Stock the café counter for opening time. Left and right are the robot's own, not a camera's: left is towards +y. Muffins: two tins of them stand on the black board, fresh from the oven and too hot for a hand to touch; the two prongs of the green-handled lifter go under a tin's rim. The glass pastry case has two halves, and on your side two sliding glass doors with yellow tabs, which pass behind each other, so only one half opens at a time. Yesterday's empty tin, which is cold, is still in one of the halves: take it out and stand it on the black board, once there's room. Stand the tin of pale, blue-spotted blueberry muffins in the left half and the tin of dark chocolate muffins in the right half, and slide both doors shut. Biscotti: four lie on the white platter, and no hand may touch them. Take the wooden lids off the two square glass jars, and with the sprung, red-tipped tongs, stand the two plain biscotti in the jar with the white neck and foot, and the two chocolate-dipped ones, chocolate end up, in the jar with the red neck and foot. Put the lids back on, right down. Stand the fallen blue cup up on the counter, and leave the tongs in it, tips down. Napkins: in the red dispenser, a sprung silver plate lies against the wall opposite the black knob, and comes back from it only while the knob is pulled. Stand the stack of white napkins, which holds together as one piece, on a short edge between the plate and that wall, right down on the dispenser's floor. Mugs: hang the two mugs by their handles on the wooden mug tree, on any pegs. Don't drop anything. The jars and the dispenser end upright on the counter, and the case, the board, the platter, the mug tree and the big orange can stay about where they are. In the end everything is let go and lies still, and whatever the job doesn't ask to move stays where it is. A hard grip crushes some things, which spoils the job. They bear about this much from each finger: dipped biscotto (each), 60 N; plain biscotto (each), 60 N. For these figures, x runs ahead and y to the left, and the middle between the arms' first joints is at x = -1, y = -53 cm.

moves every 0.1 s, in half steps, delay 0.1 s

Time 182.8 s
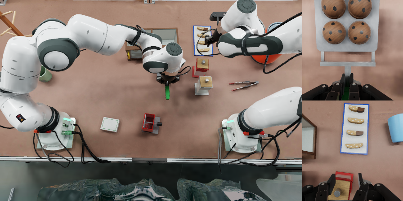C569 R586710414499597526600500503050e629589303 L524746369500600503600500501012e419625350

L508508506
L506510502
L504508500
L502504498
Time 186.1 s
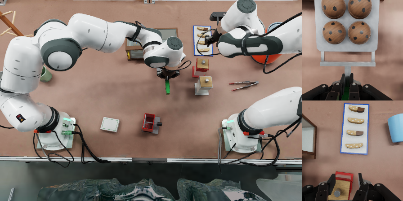C569 R586710414499597526600500503050e629589303 L524746378499600505600501503012e419627351

L512514502
L510510500
L506504500
hold
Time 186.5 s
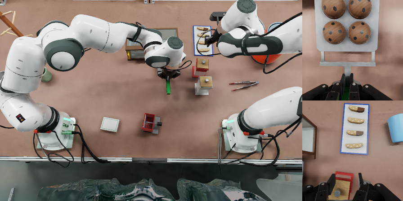C569 R586710414499597526600500503050e629589303 L525748378500600503600500502012e420629352

L500496512
L496496528
L497498544
L497500552
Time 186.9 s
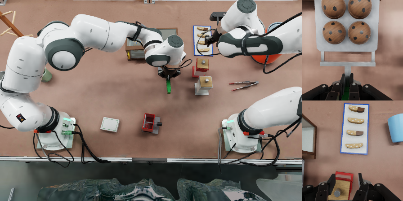C569 R586710414499597526600500503050e629589303 L526747381500600502600500502012e420631354

L499504556
L499506556
L501506560
L501506564
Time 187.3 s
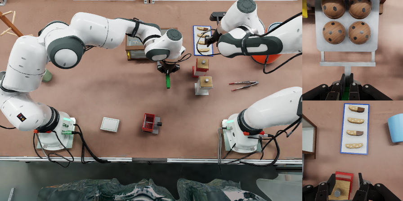C569 R586710414499597526600500503050e629589303 L525747389500600502600500502012e420633356

L501506568
L501506572
L501506572
L503506572
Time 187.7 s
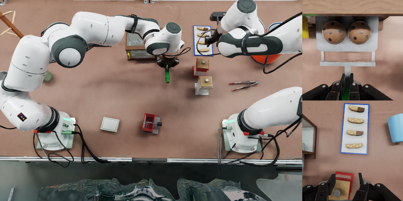C569 R586710414499597526600500503050e629589303 L525748399500600501600500502012e420637359

L503506568
L505506560
L505506552
L506504534
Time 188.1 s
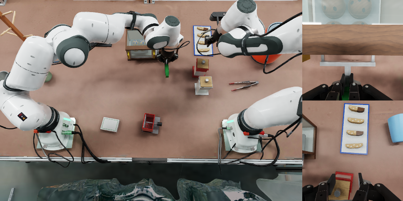C569 R586710414499597526600500503050e629589303 L524748409500600501600500502012e421642362

L506504528
L504502524
L502502524
L502502526
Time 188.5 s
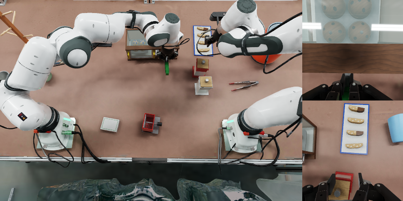C569 R586710414499597526600500503050e629589303 L524749412500600501600500502012e421645363

L502502526
L502502526
L502502522
L502502516
